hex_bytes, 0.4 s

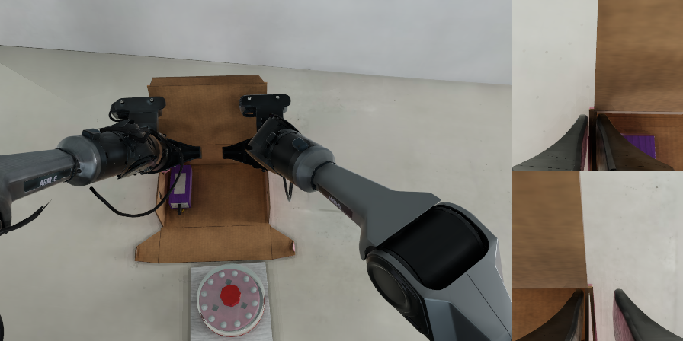R 26 654 429, 2 87 50, 100 -2 1, 19. L -176 649 421, -2 86 51, 100 0 4, 5. Camera 713, 0 86 51, 100 0 0

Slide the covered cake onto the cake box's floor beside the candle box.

7707D84CD7E4774802ACB800800800800800800FFF
